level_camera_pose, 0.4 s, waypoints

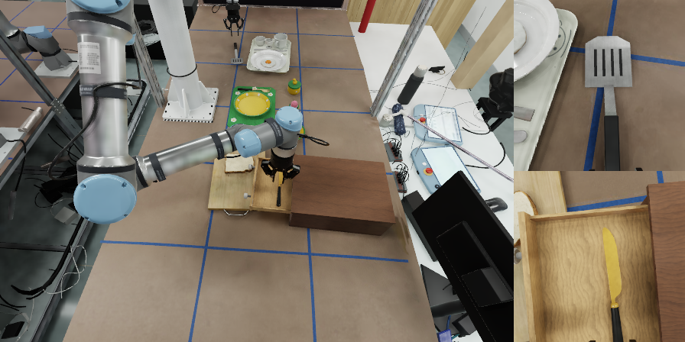R 83 822 531, -1 100 -1, 98 1 -20, 33. L -143 913 1730, 4 91 -42, -100 0 -10, 40. Camera 1003, 0 82 57, 100 0 0
R521705383499600499598501480033 L464728683504591458400500490040

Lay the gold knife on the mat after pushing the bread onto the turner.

R522705372499600500599501489034 L464728683504591459400500490040
